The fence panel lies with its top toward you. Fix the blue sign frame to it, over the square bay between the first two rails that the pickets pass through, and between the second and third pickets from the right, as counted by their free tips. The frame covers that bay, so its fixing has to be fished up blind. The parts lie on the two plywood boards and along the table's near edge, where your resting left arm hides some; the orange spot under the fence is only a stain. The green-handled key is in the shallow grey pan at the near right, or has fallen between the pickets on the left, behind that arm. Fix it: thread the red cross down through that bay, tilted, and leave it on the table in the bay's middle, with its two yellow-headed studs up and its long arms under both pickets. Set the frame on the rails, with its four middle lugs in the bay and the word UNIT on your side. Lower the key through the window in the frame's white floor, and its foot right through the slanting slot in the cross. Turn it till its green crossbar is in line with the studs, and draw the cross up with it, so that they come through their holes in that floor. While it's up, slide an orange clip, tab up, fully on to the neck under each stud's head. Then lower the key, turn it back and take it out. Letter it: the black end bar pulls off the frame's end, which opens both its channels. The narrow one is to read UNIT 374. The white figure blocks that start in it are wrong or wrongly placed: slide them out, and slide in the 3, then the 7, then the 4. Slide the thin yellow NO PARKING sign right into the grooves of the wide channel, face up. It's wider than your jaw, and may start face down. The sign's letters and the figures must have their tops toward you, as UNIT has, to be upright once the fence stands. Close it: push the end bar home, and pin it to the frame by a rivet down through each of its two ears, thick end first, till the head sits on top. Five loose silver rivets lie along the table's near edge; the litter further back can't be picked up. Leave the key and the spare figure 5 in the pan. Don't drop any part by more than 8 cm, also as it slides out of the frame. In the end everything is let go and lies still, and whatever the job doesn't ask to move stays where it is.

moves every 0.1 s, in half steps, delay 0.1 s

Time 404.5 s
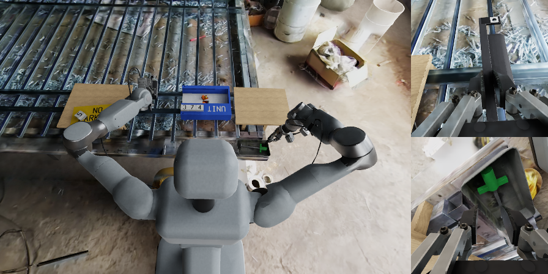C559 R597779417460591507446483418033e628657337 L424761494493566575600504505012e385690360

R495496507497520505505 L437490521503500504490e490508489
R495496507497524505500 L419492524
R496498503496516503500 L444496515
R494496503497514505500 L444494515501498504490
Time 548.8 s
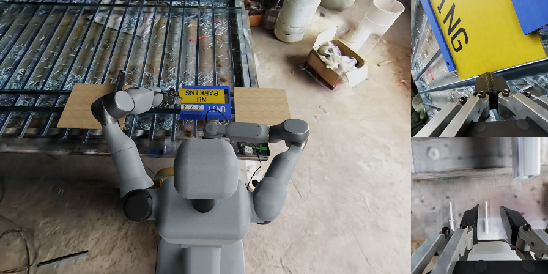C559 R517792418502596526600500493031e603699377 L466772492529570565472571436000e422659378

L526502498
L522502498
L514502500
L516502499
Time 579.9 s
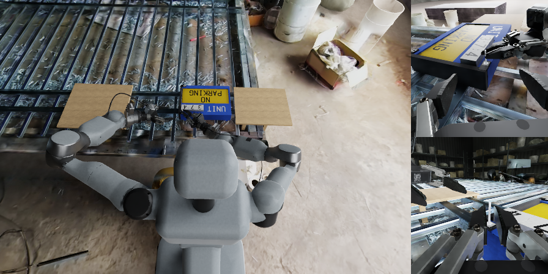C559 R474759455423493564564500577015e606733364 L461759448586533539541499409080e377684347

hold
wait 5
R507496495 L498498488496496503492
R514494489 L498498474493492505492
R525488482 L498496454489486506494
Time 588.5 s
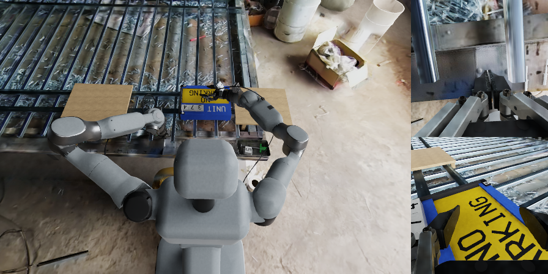C559 R504755490420535549553500585080e605712374 L452781421504597522600497497002e384668352

L534424569533512489499
L533442565529512489499
L530456558527510490499
L522470547523508492499
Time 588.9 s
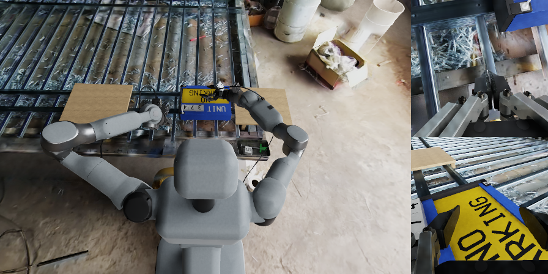C559 R504755490420535549553500585080e605712374 L458766435514590542599491487002e381668348

L522474545521508490499
L527470552523510490499
L520474547521506492499e503500504
L520476547521506492499
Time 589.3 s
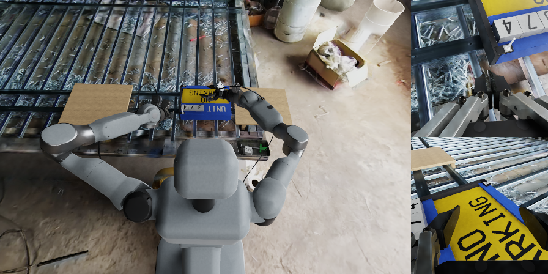C559 R504755490420535549553500585080e605712374 L463760446522580556597488479002e380670347

L525474555525510492499
L520478547521508492499
L520480547519508493499
L526474557525510490499
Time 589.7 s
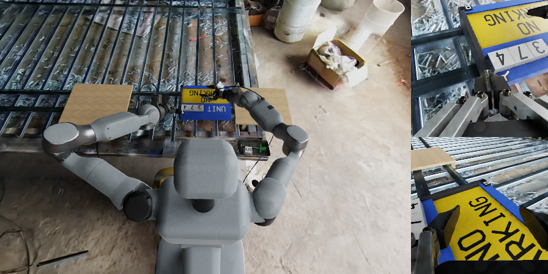C559 R504755490420535549553500585080e605712374 L467754457530568567595487471002e381671349

L520480549521508492499
L520484547519508493499
L528476558525510490499
L518484548521506492499
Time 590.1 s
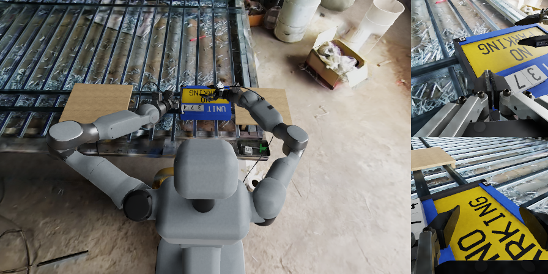C559 R504755490420535549553500585080e605712374 L473749468539553575591487462002e382674352

L518488548521506492499
L528480556525510492499
L520488547519508495499
L519488552521508492499
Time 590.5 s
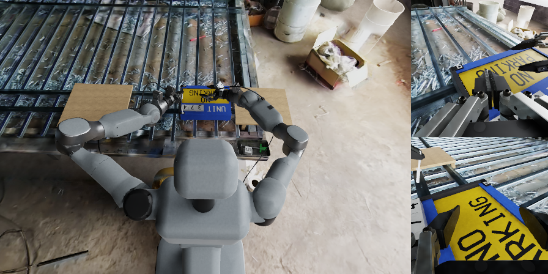C559 R504755490420535549553500585080e605712374 L477744479547536580588489454002e386679359

L524482561527510490499
L516492550519506493499
L516504550521506494499
L526504561529510491499
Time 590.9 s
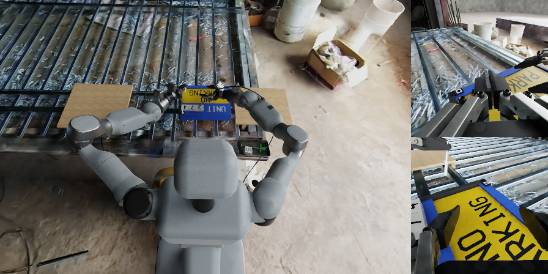C559 R504755490420535549553500585080e605712374 L481741489553521582585492447002e390684365

L518516548519508493499
L509520545515506495499
L513516544519506495499
L515522540515504495499
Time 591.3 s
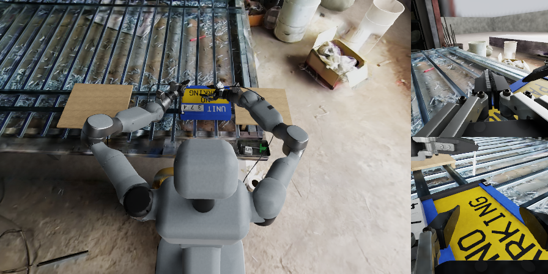C559 R504755490420535549553500585080e605712374 L486743498559505580581496441002e398693373

L509520531512502496499
L504516522508502497499e520542511
L502522512e513536504
L501520508502500498499
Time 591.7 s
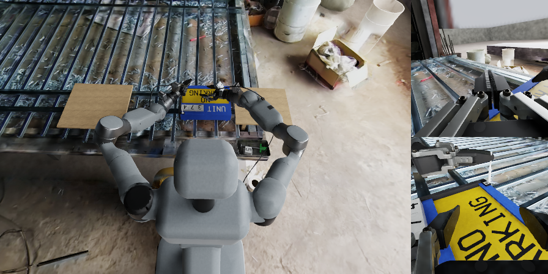C559 R504755490420535549553500585080e605712374 L487747504561497579579499439002e404702377

L507510503
L506510501
L502510500
L504514499
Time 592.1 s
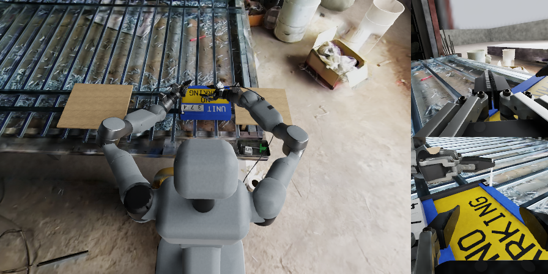C559 R504755490420535549553500585080e605712374 L487750504561497579579499439002e405705377

L504514499
L504508499
L504502499
L504498499
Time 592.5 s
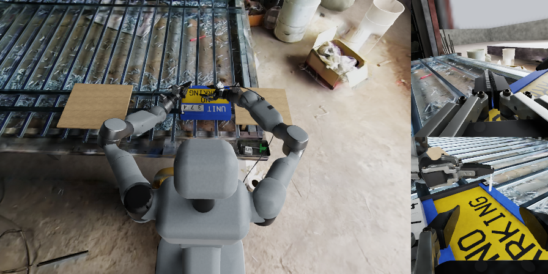C559 R504755490420535549553500585080e605712374 L487752504561497579579499439002e406707378

L504498499
L504498499
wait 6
L489500506
L477500510
L468502513
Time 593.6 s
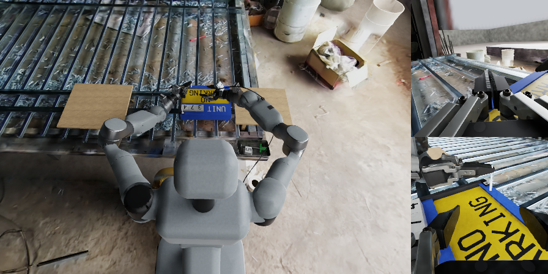C559 R504755490420535549553500585080e605712374 L487752505562496579579499438002e406707378

L466504514
L466504516
L466502514
L466502514
